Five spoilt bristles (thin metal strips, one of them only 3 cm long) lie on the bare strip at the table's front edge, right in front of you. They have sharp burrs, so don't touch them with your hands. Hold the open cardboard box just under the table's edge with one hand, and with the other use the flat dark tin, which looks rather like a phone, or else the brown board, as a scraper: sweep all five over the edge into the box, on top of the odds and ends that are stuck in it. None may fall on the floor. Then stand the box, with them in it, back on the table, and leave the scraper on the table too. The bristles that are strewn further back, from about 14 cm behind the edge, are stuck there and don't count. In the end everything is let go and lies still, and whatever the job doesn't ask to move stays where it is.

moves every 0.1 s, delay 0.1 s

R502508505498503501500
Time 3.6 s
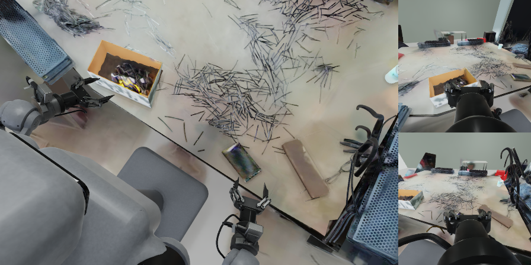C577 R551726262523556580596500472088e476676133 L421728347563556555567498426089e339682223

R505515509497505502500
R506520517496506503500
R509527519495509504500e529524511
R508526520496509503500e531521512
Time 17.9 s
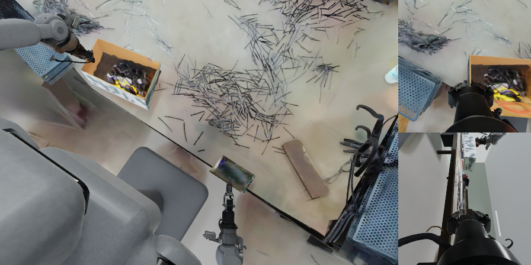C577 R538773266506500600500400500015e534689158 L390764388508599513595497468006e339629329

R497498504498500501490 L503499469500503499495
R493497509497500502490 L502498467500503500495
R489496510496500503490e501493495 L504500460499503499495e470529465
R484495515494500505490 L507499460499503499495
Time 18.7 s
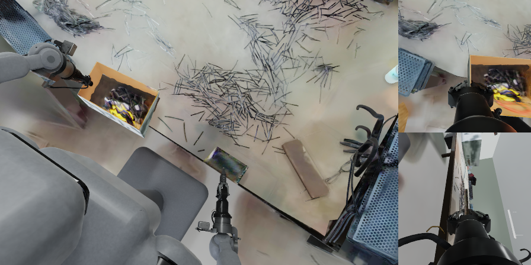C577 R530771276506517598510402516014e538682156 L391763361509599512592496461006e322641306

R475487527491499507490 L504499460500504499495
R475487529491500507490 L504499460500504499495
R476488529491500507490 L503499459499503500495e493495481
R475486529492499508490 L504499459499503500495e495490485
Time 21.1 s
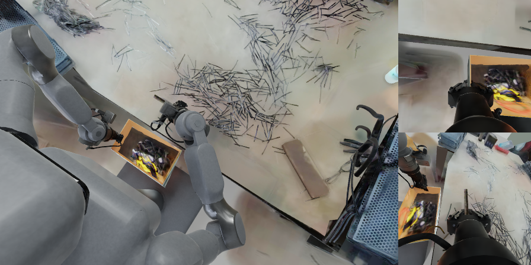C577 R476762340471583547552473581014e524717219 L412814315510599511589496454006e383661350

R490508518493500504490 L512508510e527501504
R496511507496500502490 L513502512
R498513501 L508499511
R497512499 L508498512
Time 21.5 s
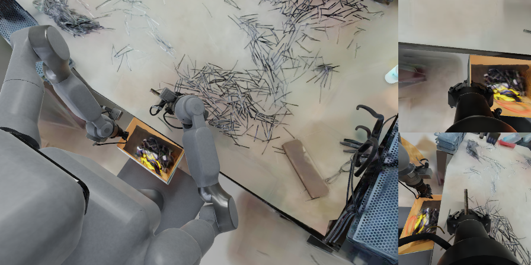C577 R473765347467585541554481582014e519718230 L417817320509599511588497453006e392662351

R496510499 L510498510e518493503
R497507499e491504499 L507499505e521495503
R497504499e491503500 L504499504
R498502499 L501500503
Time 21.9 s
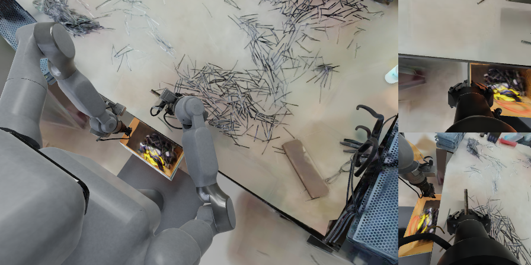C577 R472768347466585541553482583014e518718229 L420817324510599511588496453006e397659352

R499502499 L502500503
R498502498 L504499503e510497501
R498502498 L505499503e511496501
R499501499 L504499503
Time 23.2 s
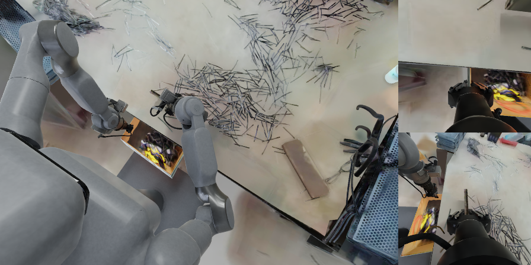C577 R472768346466585540553482583014e517719229 L422816327510599510588496452006e400658353

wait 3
R500503500
R500505500
R500505500
R500505500
R499506500
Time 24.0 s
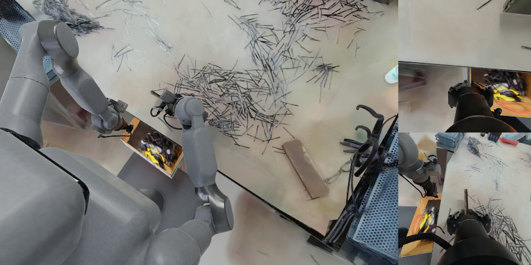C577 R472770347466585540553482583014e516719229 L422816327510599510588496452006e400658353

R499505500
R500505500
R500506500
R500506498
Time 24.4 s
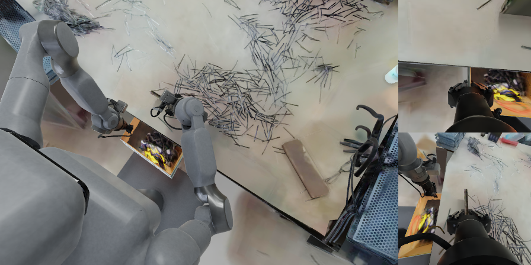C577 R472771347466585541553482583015e516719229 L422816327510599510588496452006e400658353

R500500500
R500500500500500500490
hold
hold
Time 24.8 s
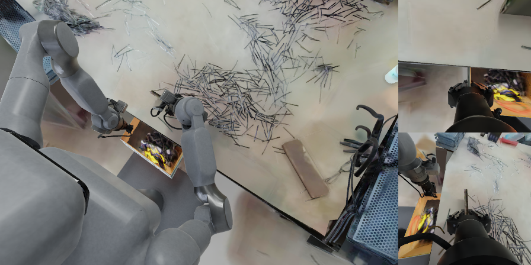C577 R472771347466585541553482583015e515719229 L422816327510599510588496452006e400658353

hold
R498502494
R496503490499501500490
R493502485
R491502483
R490502482
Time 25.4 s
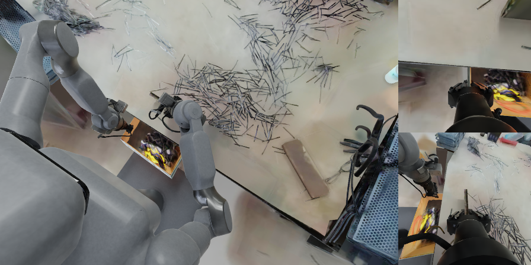C577 R470771344466585541554482582015e515720226 L422816327510599510588496452006e400658353

R490502483
R490502482e490505486
R491502482e488506485
R489502482 Le506499500
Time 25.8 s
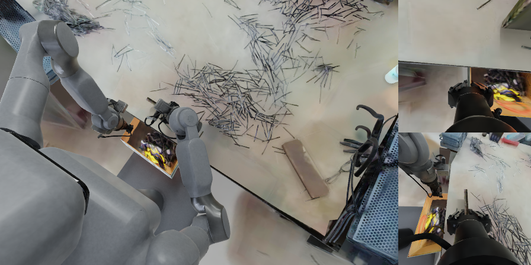C577 R466771337467585541554481582015e513722220 L422816327510599510588496452006e401658353

R490502482 Le506499500
R491502483
R491502483e488504486 L501499502
R491502483e486504486 L501499501
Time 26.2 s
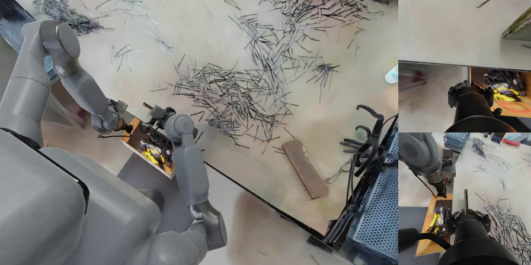C577 R464771332467585541554481582015e511723215 L422816327510599510588496452006e401658353

R490502483
R491502483
R491502483
R490502483e485503485
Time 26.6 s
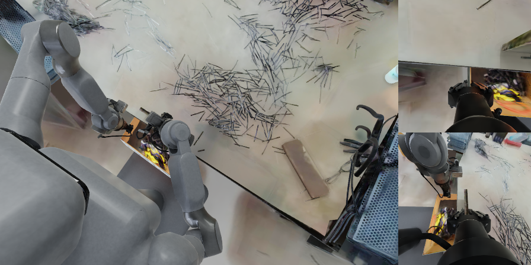C577 R460771326466585541554482582015e506724209 L422816327510599510588496452006e402657353

R491502483e482503485
R490503483
R491502483
R492502483
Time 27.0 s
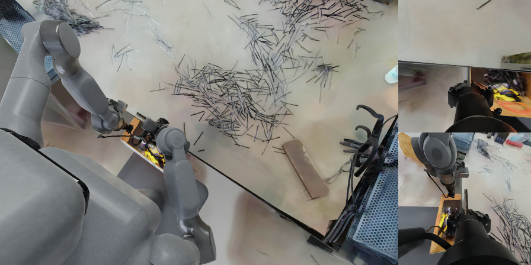C577 R457771321466585541554482582015e502724204 L422816327510599510588496452006e402657353

R491502484e485501486
R494493489e485502492
R496484493
R515480504
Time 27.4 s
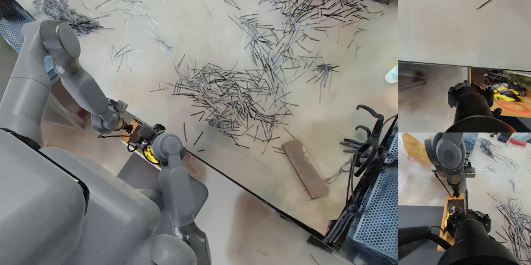C577 R454770315466585539554483583015e499725200 L422816327510599510588496452006e402657353

R529483507
R527490506
R525494506e507499504
R529497506e510498504
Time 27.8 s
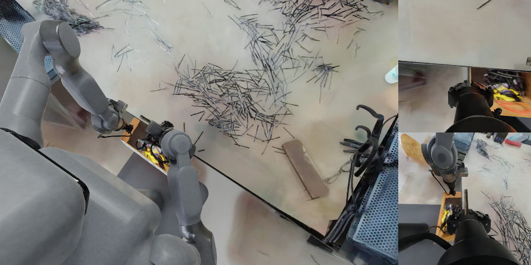C577 R463765317466585540553483583015e504724201 L422816327510599510588496452006e402657353

R539499508
R527500505
R525500505 L505500497
R529499505 L510500494
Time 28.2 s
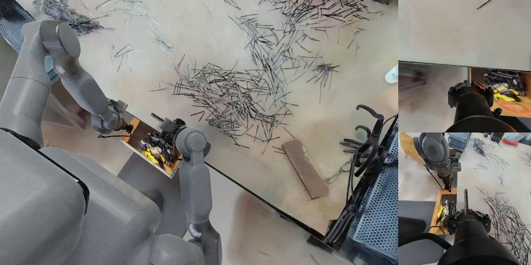C577 R475764319466585540554482582015e508723202 L422816327510599510588496452006e402657353

R540500507e526493505 L513500492
R526500505e523493504 L509501493
R527500505 L511501492
R530499506 L515501489
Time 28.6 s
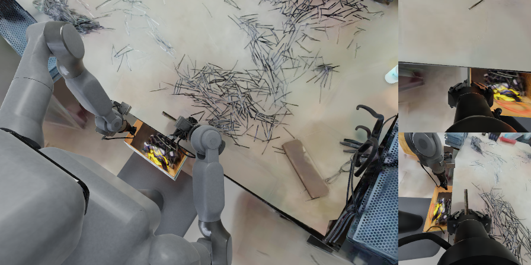C577 R486764321466585540554482583015e516721203 L426816325510599510588496452006e405658352

R540500507 L522500486
R526500505 L515500489
R525501505e521491504 L516500488
R529502505e526488504 L519500486
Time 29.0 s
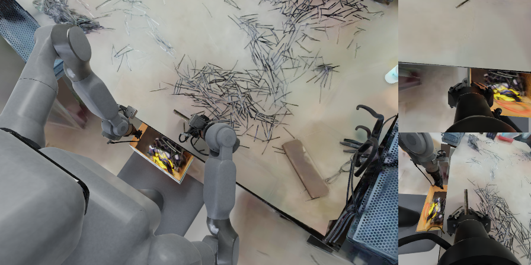C577 R498764323466585540554482582015e521719204 L433816321510599510588496452006e409661352

R534503506 L522500485e506510497
R517506503 L521500486e504510497
R506508501 L517501488
R502509500e509495499 L517501489
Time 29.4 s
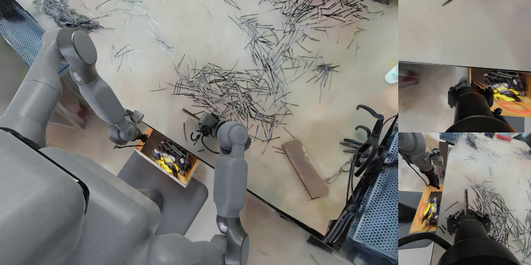C577 R507766324466585540554482582015e527716205 L440816315509599510588497452006e412663350

R502508500e511494499 L515500493
R503505500 L509500496
L507501497
L506501497
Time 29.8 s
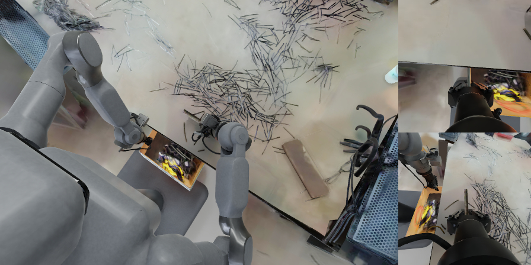C577 R508769324466585540554482582015e529715205 L445816312510599510588496452006e415665349

L507500497
Re509495501 L507500497
Re510494501 L507501497e498505499
L506501497e498506499
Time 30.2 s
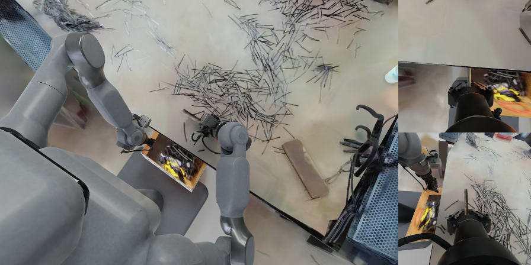C577 R507769325466585540554482582015e530714205 L447816311510599510588496452006e417666349

L505500497
L503500499
L502500500
hold
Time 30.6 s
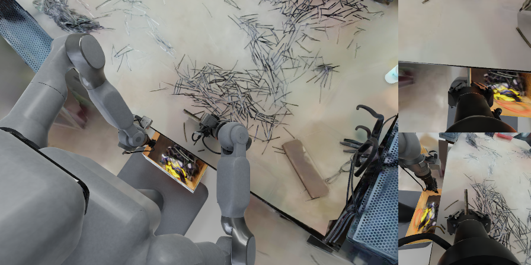C577 R507769325466585540554482582015e531713205 L448816310510599510588496452006e416667349

hold
hold
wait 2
R499505499
R499509498
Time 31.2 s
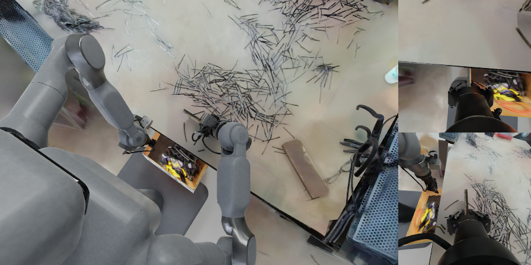C577 R508769325467585541554482582015e531713204 L449816310510599510588496452006e416667349

R495509492
R492507488
R491503486
R491502483
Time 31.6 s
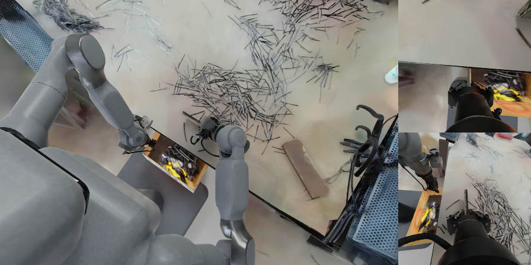C577 R506771322466585541554482582015e530714202 L449816310510599510588496452006e416667349

R491502482
R490502482
R490502482
R491502482
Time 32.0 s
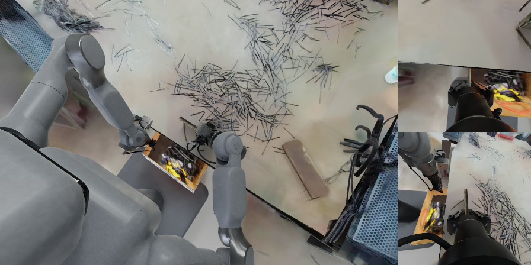C577 R503771317466585541554482582014e530713196 L449816310510599510588496452006e416667349

R491502483
R491502482
R491502482
R491502483
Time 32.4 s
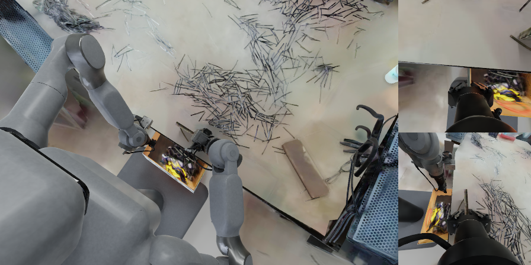C577 R499771311466585541554482582014e528712190 L449816310510599510588496452006e416667349

R491502484
R491503483
R492502483
R492502483e488501486
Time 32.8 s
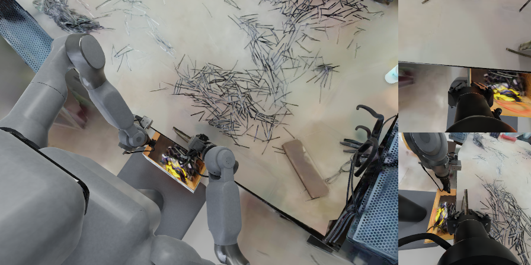C577 R496771305466585541554482582014e527711184 L449816310510599510588496452006e416667349

R492503483e486502486
R490503483
R490502483
R491503482
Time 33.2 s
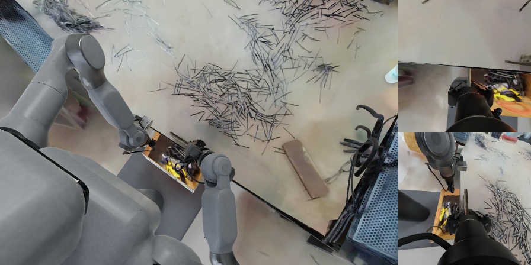C577 R493771300466585541554482582015e523711179 L449816310510599510588496452006e416667349

R492503483
R492503483e486500486
R495493488e488502492
R496484493
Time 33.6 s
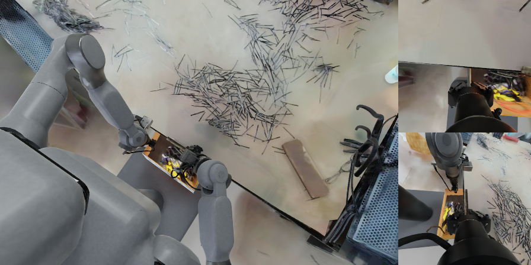C577 R490771294466585540554482582015e521710174 L449816310510599510588496452006e416667349

R500477500
R500476500
R500485500
R500493501
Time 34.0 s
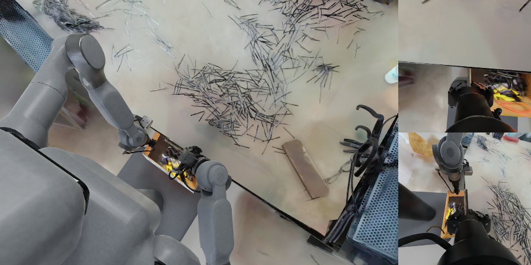C577 R490764293466585540554483582014e521709173 L449816310510599510588496452006e416667349

hold
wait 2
R504500498502499498490 L493501495
R508502495505499497490 L486501491
R516506489509500494490 L475502483
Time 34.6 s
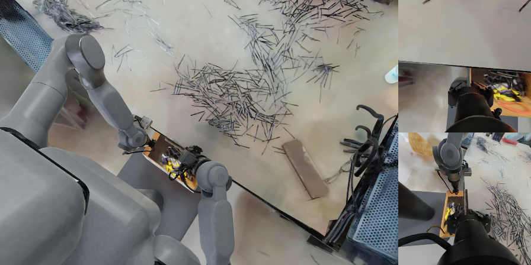C577 R491763293468585542553479582014e521708170 L448816310510599511588496452006e416667349

R521508485512501492490 L469502477
R524509481513500491490e483470452 L467497476
R525509480514500490490e483467455 L467492478
R523509482512501491490 L477479487
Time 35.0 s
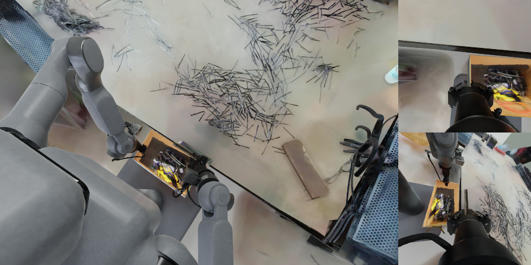C577 R500765288478578558549457576014e517698155 L437816303510599511588497453006e415668348

R519510482510500493490 L485469496
R517509485509500494490 L493465502
R518510484508500494490 L493465504e479473509
R518509486509500493490 L491464502e474473508
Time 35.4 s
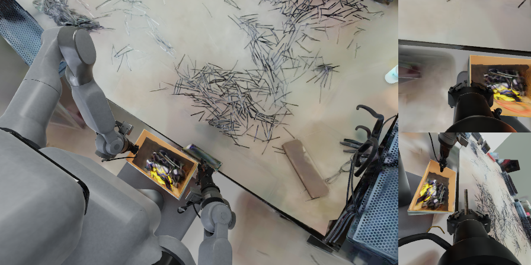C577 R508767283485569571544440567014e512688144 L431805302510599511588496452006e411660351

R519510485509500493490 L492464501
R518510485509500494490 L495463502
R519510485509501494490 L492463502
R519510485508501493490 L492464502e472470502
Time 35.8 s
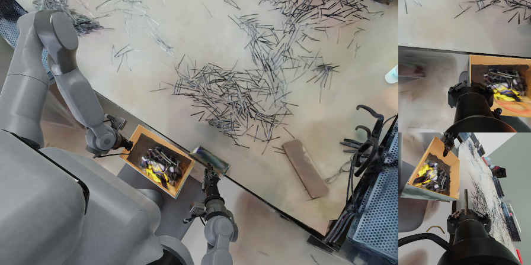C577 R516769279492558581537427557014e510683139 L429790304510599511588496453006e403648354

R518511485508500493490 L492463502e466470500
R518510485509500494490 L493462501
R518511484509501494490 L495463502
R519511484509501493490 L493465506e465465492
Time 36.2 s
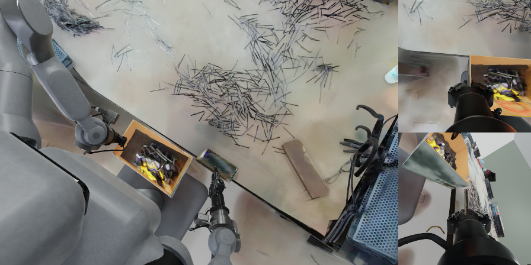C577 R523771275497546589529416545014e507682138 L426776305510599510588496452007e392635354

R519510485510500493490 L491465511e459463488
R518510487509500494490 L493467513
R518511486509500494490 L495478522
R518509486510500493490 L494488529
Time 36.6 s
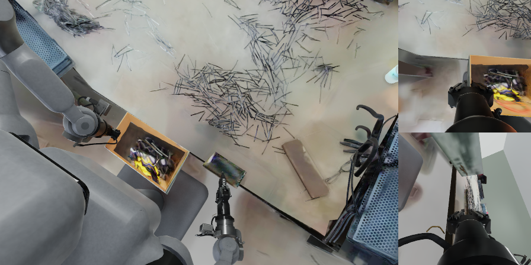C577 R531773270501532595520407531014e506684139 L423763310510599510587496452007e379620350

R518511486508501494490 L493493535
R517511487508501494490 L494497538
R518509487509500494490 L495500538e480491489
R518510487509500494490 L494502538e482495490
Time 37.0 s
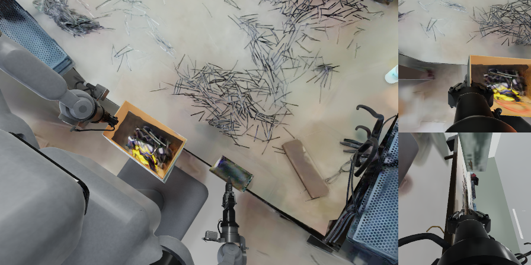C577 R538774266504518598511402517014e506690144 L421761322510599509587496451007e371612345

R517512488508500494490 L496502539
R515512489507500495490 L496502539
R515512489507500495490 L495502539
R510514492505501497490 L494502539
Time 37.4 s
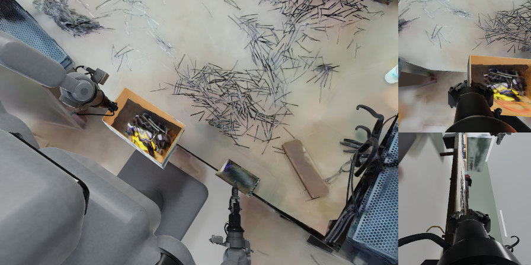C577 R545777262504504600503400504014e508698150 L419762337510599510587496451007e366609342

R505517495502501498490 L494502539
R502515496 L494502539e493503498
R502513498 L495502539e493504498
R500512499 L497502539
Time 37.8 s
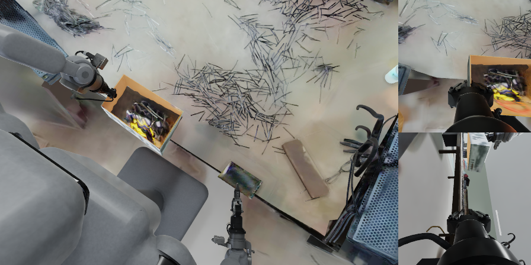C577 R547782260505500600500400500014e509703157 L417763351509599510587497451007e365609341

R498512499 L497502539
R499508499 L495502539
R499503499 L496502539
L497501539
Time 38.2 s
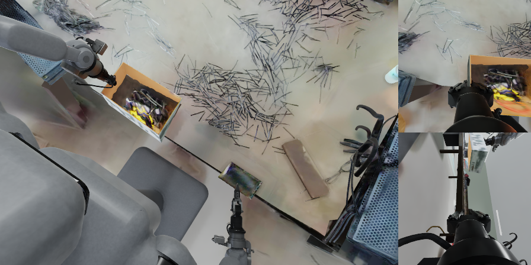C577 R548785260506501600500400501014e509705159 L415764365509599509587496452007e366611342

R498500499 L496501540e504507504
R498501499 L496502540e505508505
R498500500 L497502535
L498507527
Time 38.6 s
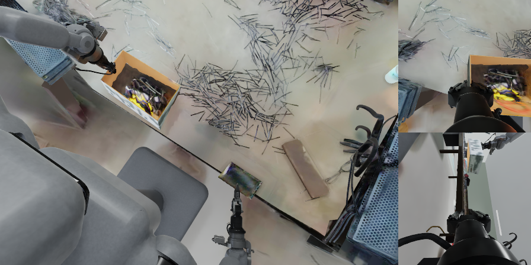C577 R547785260505500600500400500014e509705159 L414765381509599510588497452007e368614344

L499511519
L499509511
L500509506
L502510504
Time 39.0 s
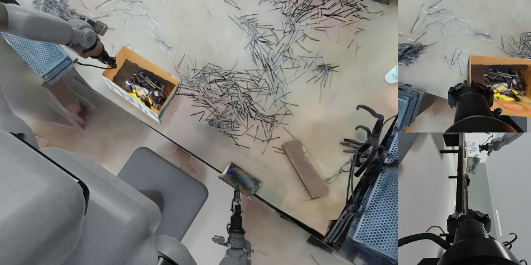C577 R547785260505500600500400500014e509705159 L413769386509599510588497452007e371616346

L501510503
L501506503e509501503
L502505503e509500503
L501505502
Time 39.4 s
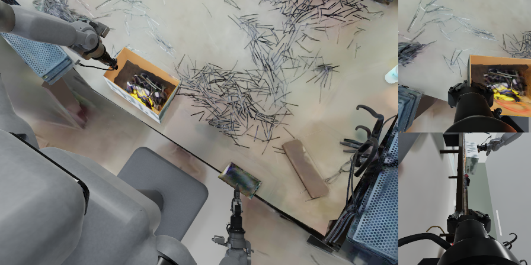C577 R547785260505500600500400500014e509705159 L414773387510599510587496451007e374619348

L498506501
L500506501
L502506502
L503503503
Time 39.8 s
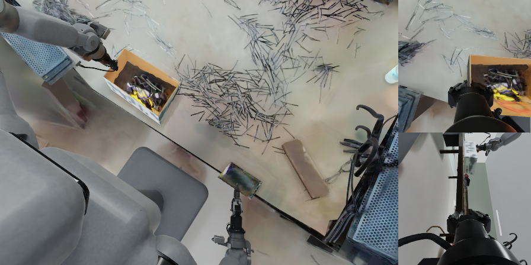C577 R547785260505500600500400500014e509705159 L412775386509599510587497452007e375620349

L502500502
L502499502
L502499502
L502499502
L502499502
L502499502
